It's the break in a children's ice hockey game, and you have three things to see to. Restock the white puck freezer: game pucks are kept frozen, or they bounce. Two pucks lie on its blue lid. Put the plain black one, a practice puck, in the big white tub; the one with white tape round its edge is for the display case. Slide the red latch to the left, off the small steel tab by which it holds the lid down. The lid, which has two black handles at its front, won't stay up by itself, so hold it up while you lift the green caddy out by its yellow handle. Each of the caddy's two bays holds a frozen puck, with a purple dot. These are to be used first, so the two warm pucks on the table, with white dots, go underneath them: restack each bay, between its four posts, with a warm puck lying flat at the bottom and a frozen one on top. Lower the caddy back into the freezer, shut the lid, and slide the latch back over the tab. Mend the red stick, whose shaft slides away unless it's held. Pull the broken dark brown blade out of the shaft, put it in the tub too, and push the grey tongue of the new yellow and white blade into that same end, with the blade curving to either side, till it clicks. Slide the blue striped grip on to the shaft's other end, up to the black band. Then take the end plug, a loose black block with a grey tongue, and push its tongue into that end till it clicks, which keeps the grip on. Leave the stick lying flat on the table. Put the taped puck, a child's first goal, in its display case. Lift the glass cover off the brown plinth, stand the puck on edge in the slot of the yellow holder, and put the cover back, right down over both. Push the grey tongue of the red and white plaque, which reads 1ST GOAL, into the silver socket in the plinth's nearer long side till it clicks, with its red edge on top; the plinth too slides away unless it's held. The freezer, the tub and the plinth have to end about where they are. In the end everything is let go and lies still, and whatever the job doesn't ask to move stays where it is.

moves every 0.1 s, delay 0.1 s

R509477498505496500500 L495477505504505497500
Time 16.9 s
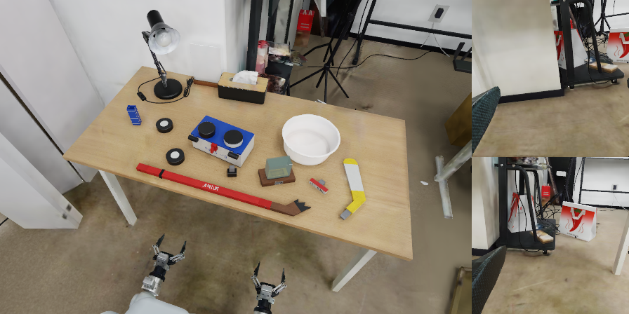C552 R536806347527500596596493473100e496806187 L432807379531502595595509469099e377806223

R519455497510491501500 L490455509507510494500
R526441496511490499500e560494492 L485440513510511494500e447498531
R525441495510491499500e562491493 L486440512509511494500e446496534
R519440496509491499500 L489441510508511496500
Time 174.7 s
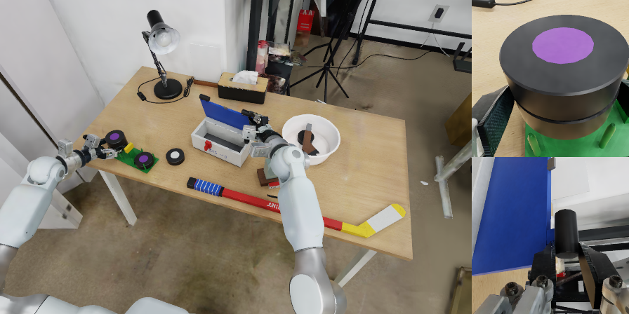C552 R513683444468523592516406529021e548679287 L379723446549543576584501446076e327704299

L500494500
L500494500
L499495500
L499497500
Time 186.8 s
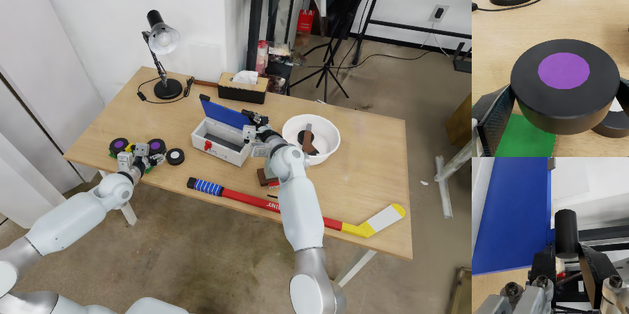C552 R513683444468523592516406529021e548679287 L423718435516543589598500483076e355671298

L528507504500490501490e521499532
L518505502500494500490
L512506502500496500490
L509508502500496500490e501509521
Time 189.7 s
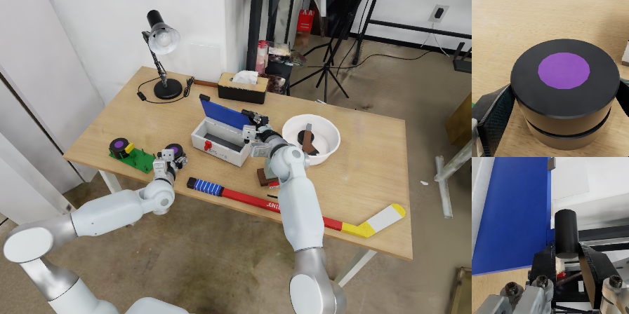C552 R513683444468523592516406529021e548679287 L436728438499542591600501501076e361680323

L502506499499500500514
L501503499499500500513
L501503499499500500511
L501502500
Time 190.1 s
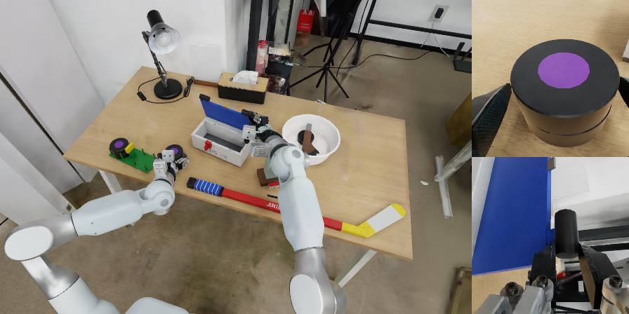C552 R513683444468523592516406529021e548679287 L436729437499543590600501501087e360682324

L500502500
L500502500
L500502500
L501506500
L501508501
L501509501e495513510
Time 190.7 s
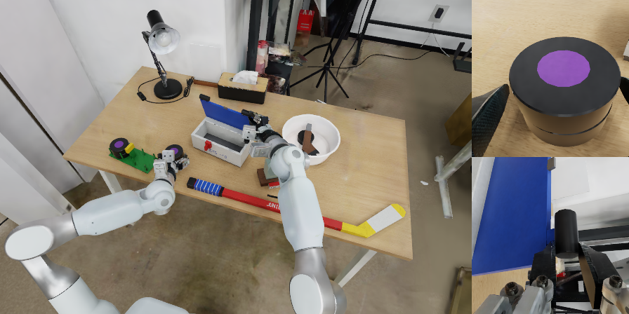C552 R513683444468523592516406529021e548679287 L436731438498543590600501501087e360684326

L501509500e493516511
L500511500
L501509500
L500506500
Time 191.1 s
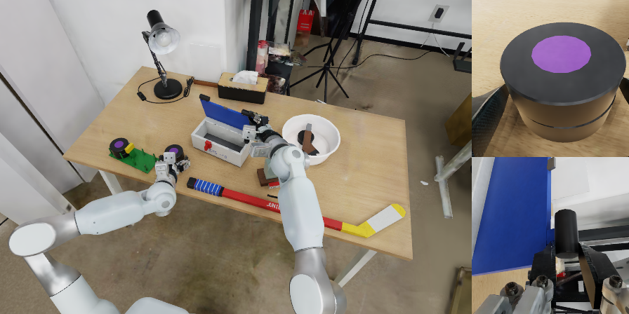C552 R513683444468523592516406529021e548679287 L437734438499543590600501501087e359687328

L499503500501500500460
L499501500501500500460e497506503
L499502500500500500460e497506503
L499502500499500500460
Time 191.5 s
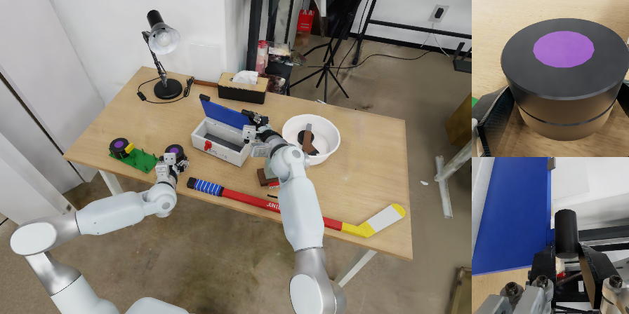C552 R513683444468523592516406529021e548679287 L437734438499542591600501501076e359688329

L499502500499500501460
L499502499500500500460
hold
hold
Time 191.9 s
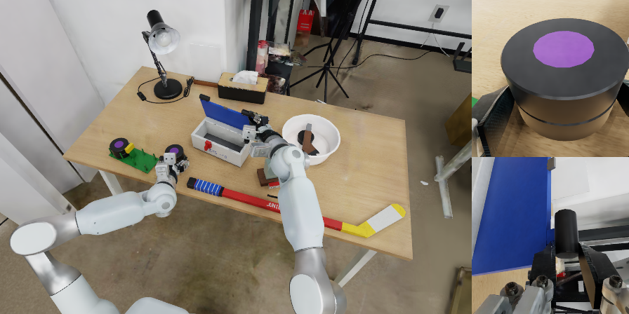C552 R513683444468523592516406529021e548679287 L437734438499542591600501501076e358688329

hold
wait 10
L500495500
L500489500
L498470500500501500490
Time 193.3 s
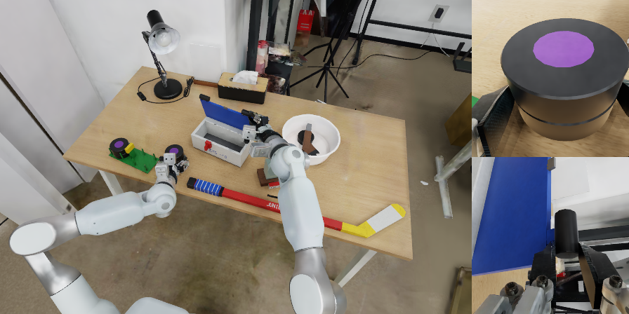C552 R513683444468523592516406529021e548679287 L436734438499543590600502501076e357688328

L497451501
L486447500503506498490e471511484
L475458498504511498490e453527479
L475476498502509498490
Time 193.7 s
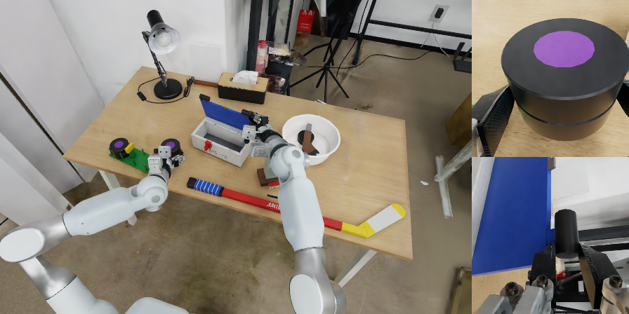C552 R513683444468523592516406529021e548679287 L430722437506544589600502492076e349692323

L479484494502511499490
L473487493503514499490
L473490496502509498490
L480490495502508498490
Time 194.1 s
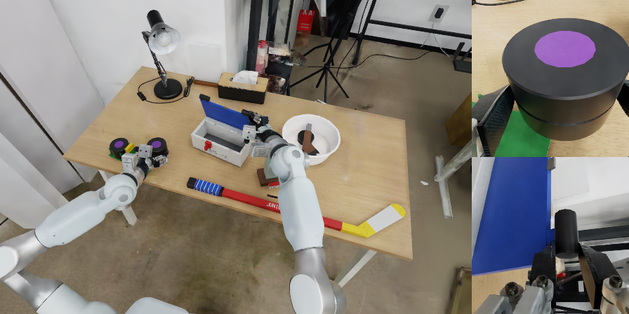C552 R513683444468523592516406529021e548679287 L420721435520544587597501477076e333705315

L482488495503510499490
L476489497502508498490
L483489498502506499490e488511484
L486489499503504499490e492506485
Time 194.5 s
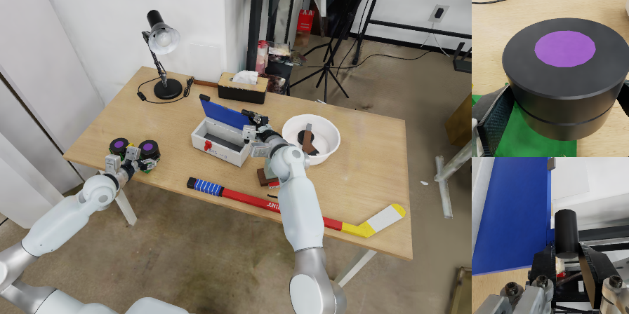C552 R513683444468523592516406529021e548679287 L413721432532544584593502464076e326715309

L487491500503503499490
L489493500502503499490
L491493500502503499490
L491491500502502499490
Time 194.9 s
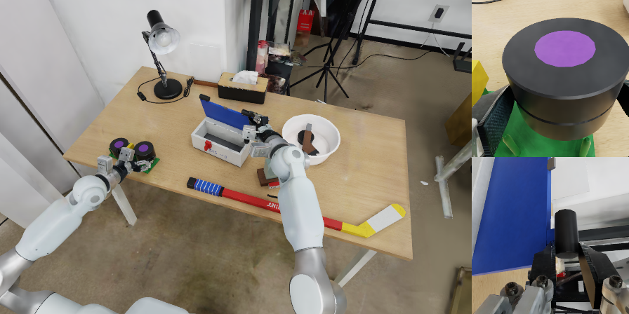C552 R513683444468523592516406529021e548679287 L410722431535543583592502460076e323718306

L491492501502502499490e497500491
L491492501502502499490e497498490
L491493501
L494492501
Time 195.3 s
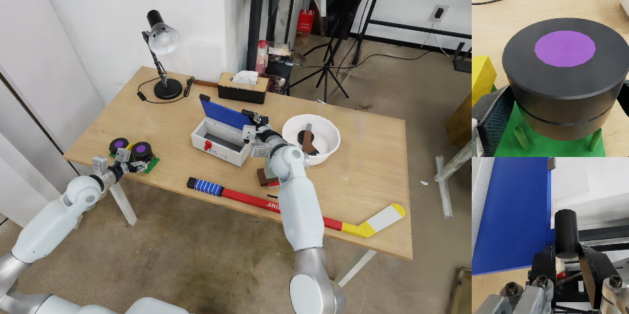C552 R513683444468523592516406529021e548679287 L408723431538543582591501458076e322719303

L497491501
L498490502
L499490502
L499492501
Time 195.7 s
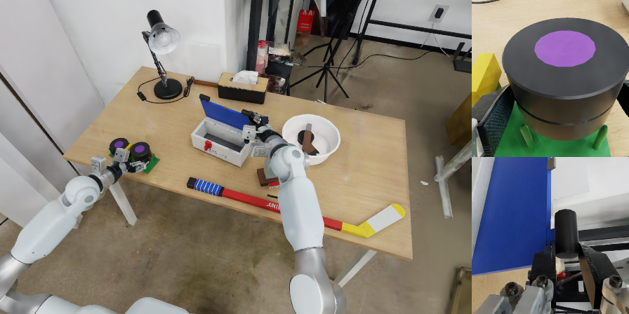C552 R513683444468523592516406529021e548679287 L407722431538542582591501458076e322720303

L500494500
L500496500
hold
hold
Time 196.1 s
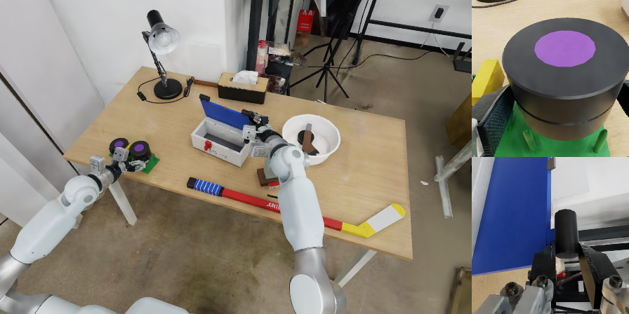C552 R513683444468523592516406529021e548679287 L407721431538542583591501458076e322720303

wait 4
L500503501
L501506502
L501511501
L501515500e500494496
L502517499e500494494
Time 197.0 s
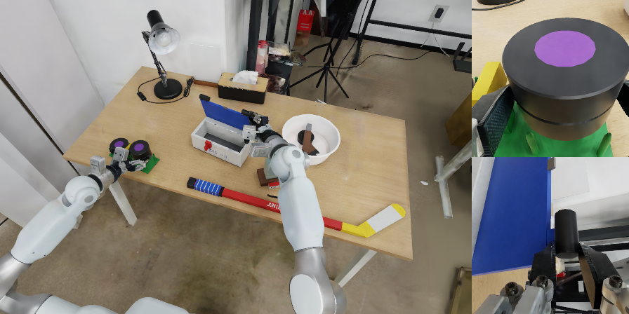C552 R513683444468523592516406529021e548679287 L407723432538541583591501458076e322720303

L501516498
L501520498
L501523498
L501518499e500495496
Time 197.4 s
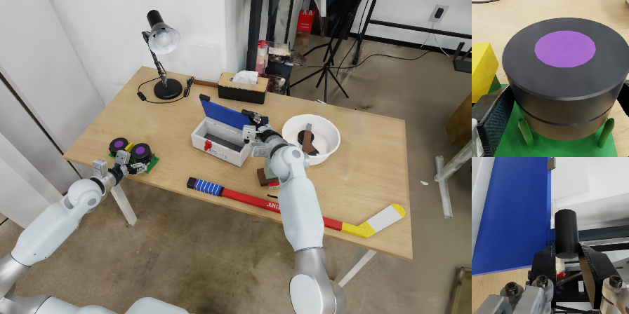C552 R513683444468523592516406529021e548679287 L407727432538541583591502458076e321719301

L501512499e501490495
L501510498
L502509499
L502511499
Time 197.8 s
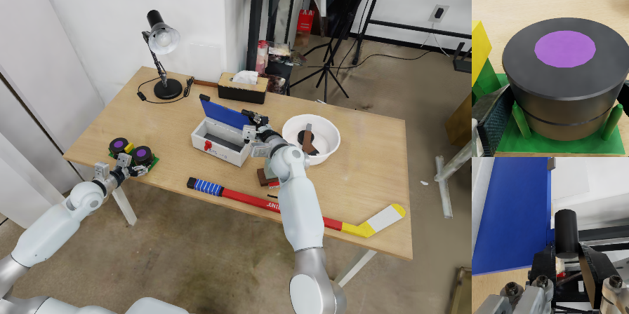C552 R513683444468523592516406529021e548679287 L407731432538541583591502458076e321717300

L501512499e501491496
L501511498e503485494
L501505498
L502503498
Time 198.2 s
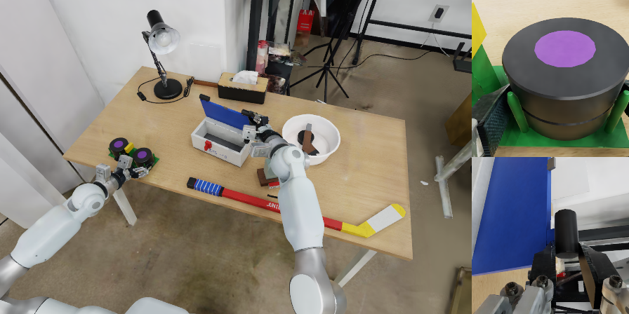C552 R513683444468523592516406529021e548679287 L407733432537541583591502458076e322715298

L502503499
L501503499
L501503499
L501503499
L501502499
L501502499
L501502499
L501502499
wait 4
L500501500500500500514
L500501500500500500513
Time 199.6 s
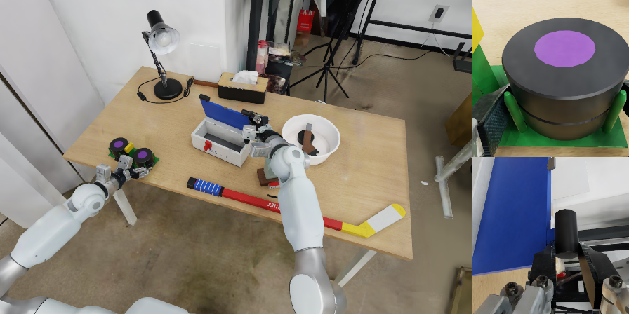C552 R513683444468523592516406529021e548679287 L407733432538541583591501458076e322714298

L500501500500500500511
L499498501
L499498501
L499498501
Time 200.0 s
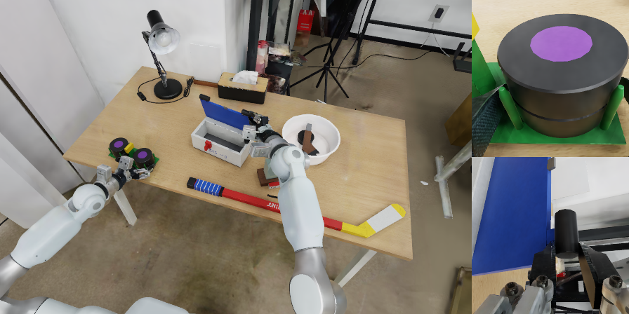C552 R513683444468523592516406529021e548679287 L407734431538542583591501458087e321716297

L499499501
L493488486
L486478472
L484466471500501500500e492510477
L483464476498502501500e502463463
L472462495496502504500
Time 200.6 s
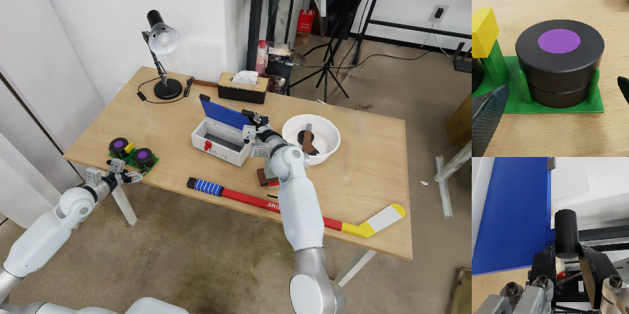C552 R513683444468523592516406529021e548679287 L402724421540544580590500456087e322714291

L467464513493502505500
L463467523492501505460e550410488
L463466524492501505460
L473481516495499503460
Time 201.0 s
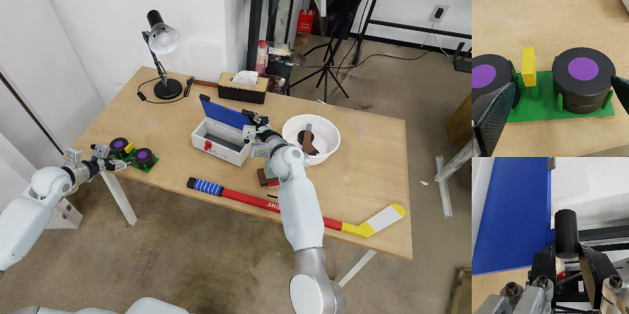C552 R513683444468523592516406529021e548679287 L392711425542555572586501450059e333688283

L484493509499497501467e515484502
L497502501499499500479e506493499
L500501500500500501489
hold
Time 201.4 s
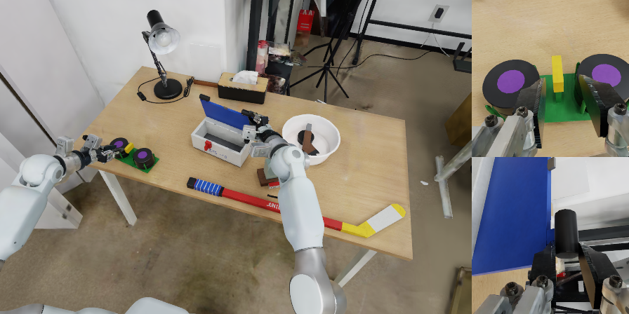C552 R513683444468523592516406529021e548679287 L388709427539556573588501452027e340680284

hold
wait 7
L503509509
L507516516
L508520517e517486514
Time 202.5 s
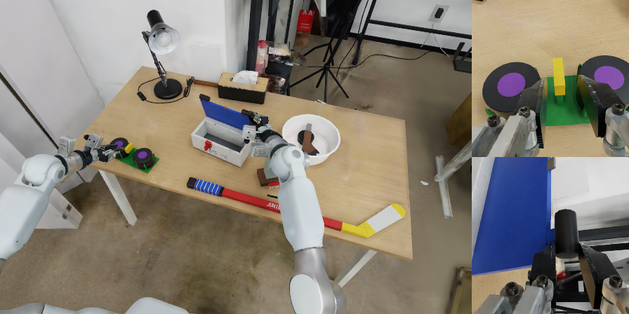C552 R513683444468523592516406529021e548679287 L390712430539556573588502452026e341678285

L506515514e521482510
L501510508
L500508507
L503506507e517488506
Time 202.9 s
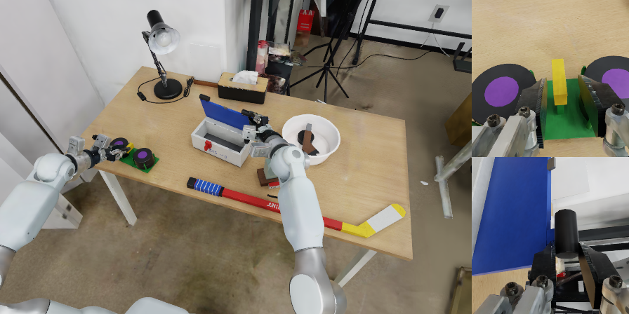C552 R513683444468523592516406529021e548679287 L392716434539556573588502452026e347674289

L503506508e521485506
L501507506
L500507506
L501505506e513493506
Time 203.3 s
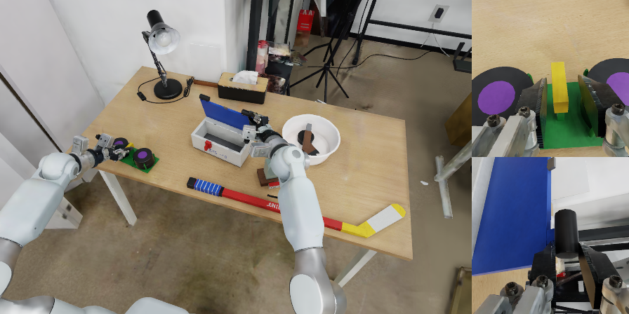C552 R513683444468523592516406529021e548679287 L393719437539556573588502452026e352671291

L502504506e516491507
L500504505
L499503503499500500473
L500500501499500500473
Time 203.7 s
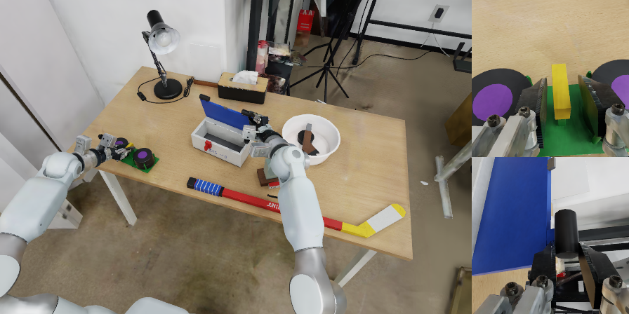C552 R513683444468523592516406529021e548679287 L394720438539557573587501452017e355669293

L500499501500500500483
L500499501500500499489
L500500501500500499489
L500500500500500500489
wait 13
L500492500
L500484500
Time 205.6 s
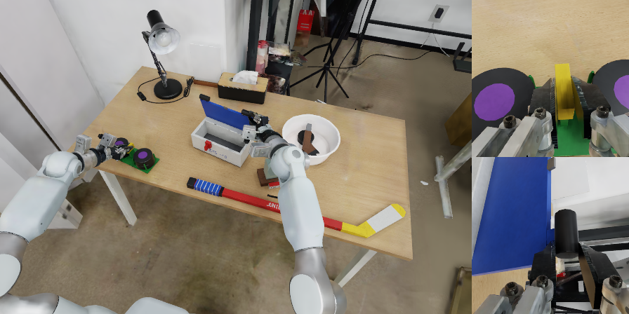C552 R513683444468523592516406529021e548679287 L393720438539557572588501452012e356668293

L500462500503500499490
L500441500506500498490e513490489
L502429499507500497490e517487488
L503430499507499498490
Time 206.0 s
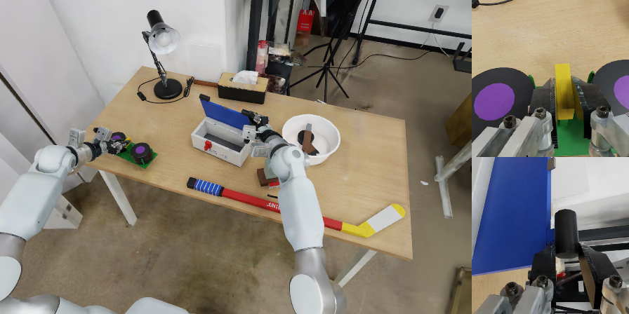C552 R513683444468523592516406529021e548679287 L394703437541554574587501451012e359666291

L515451501505499498490
L529468502504500499490
L536480502503501499490e526488500
L537489503e528488501
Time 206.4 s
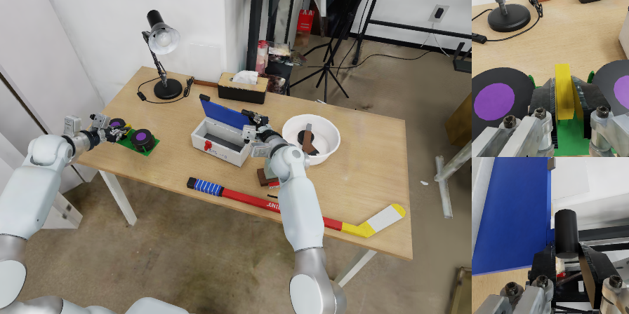C552 R513683444468523592516406529021e548679287 L403689438541549577588501452012e366662289

L537496503
L537499503
L527498501
L527497502
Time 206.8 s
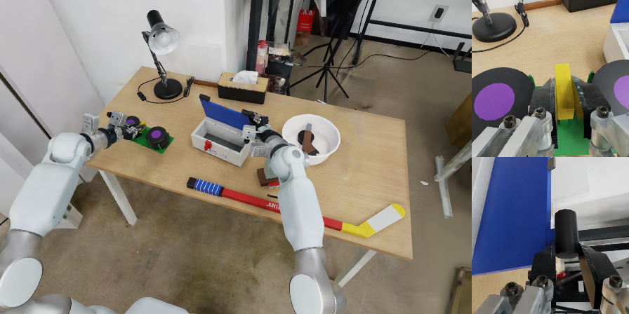C552 R513683444468523592516406529021e548679287 L417689439542549577587501452012e375659290

L531497504
L541497503
L528497501e500501505
L526498502e495503507
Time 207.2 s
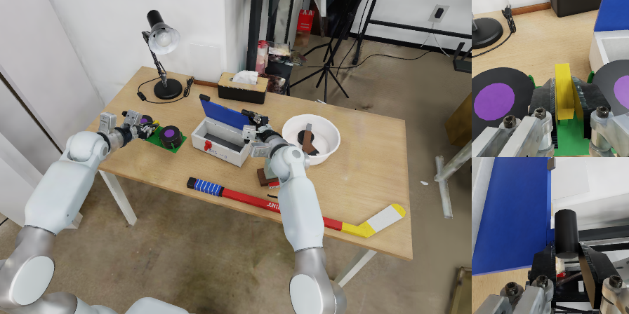C552 R513683444468523592516406529021e548679287 L429689440541549577588502452012e380658292

L531497503501501499490
L541496502
L527494502
L526494503e495504511
